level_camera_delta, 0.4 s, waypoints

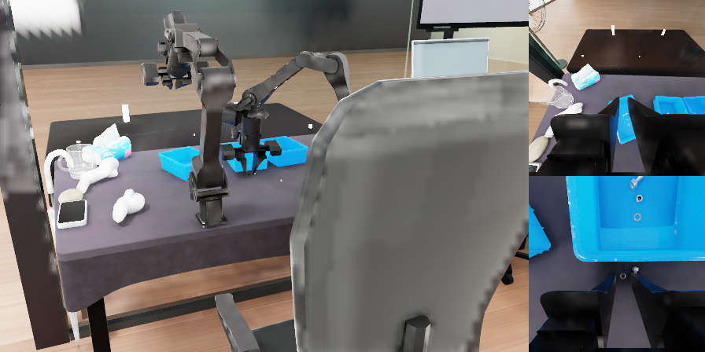R -46 506 1387, -6 98 18, 95 0 30, 21. L -265 242 1385, -29 64 71, 93 1 37, 12. Camera 521, 0 35 94, 100 0 0

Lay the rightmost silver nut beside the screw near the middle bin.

R501489499500500500494 L500500500500500500501
